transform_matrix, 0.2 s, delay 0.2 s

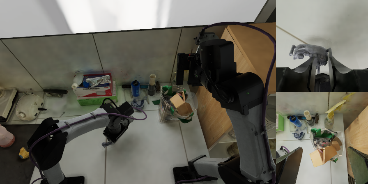R 276 -260 426, 84 -2 -54, -3 -100 -1, 87. L 182 75 49, -1 2 -100, -70 -72 -1, 23. Camera -93 -47 893, 55 -3 -83, -8 -100 -2
right matrix: 0.536 -0.031 0.844 0.276 -0.025 -0.999 -0.021 -0.260 0.844 -0.010 -0.536 0.426; gripper: 0.087
left matrix: 0.717 -0.697 -0.007 0.182 -0.697 -0.717 0.016 0.075 -0.016 -0.007 -1.000 0.049; gripper: 0.023

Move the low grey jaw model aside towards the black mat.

right matrix: 0.535 -0.031 0.844 0.276 -0.025 -0.999 -0.021 -0.261 0.844 -0.010 -0.536 0.426
left matrix: 0.696 -0.718 -0.006 0.174 -0.718 -0.696 0.015 0.152 -0.014 -0.006 -1.000 0.060; gripper: 0.000
